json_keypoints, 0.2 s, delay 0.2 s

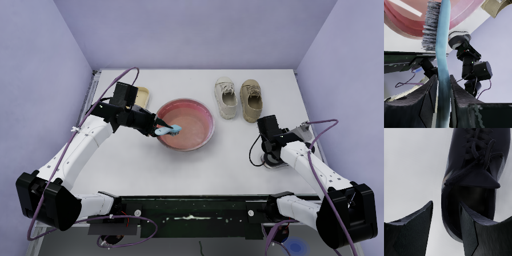R 247 -349 82, 39 -64 -66, -91 -39 -17, 34. L 254 97 213, 25 -63 -73, 71 -40 58, 16. Camera -111 12 849, 50 0 -86, 0 -100 0
{"right": {"points": [200.2, -272.3, 161.5, 271.8, -338.6, 86.7, 222.6, -359.5, 77.7]}, "left": {"points": [225.1, 172.7, 301.4, 267.4, 89.7, 223.7, 241.6, 104.0, 202.7]}}

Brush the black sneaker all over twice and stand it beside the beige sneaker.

{"right": {"points": [211.0, -278.8, 134.8, 284.0, -345.1, 61.1, 234.6, -366.2, 51.3]}, "left": {"points": [225.1, 172.7, 301.3, 261.5, 92.9, 218.9, 247.3, 100.8, 207.3]}}
